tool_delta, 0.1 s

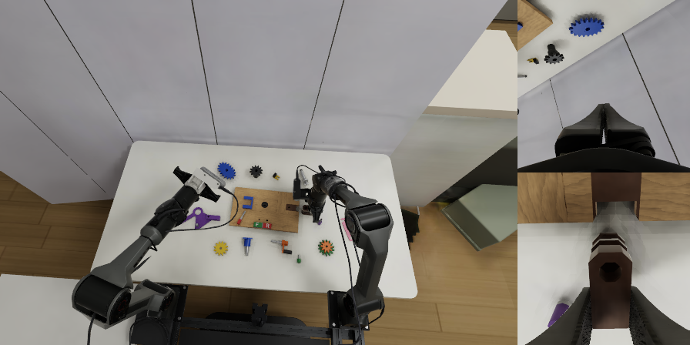R 224 1054 430, 2 100 -4, 12 4 99, 24. L -164 847 471, 27 50 83, -82 -34 47, 0. Camera 1091, 1 87 49, 100 -1 0

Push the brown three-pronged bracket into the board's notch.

R503504496498501500476 L494472521510498500500
